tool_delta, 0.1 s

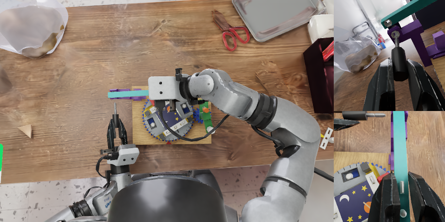R -29 565 191, -70 70 14, -6 -26 96, 14. L -136 614 121, -12 -10 99, 87 46 16, 16. Camera 737, 0 97 24, 100 0 0

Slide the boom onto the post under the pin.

R497502501500500502486 L500500500500500500484
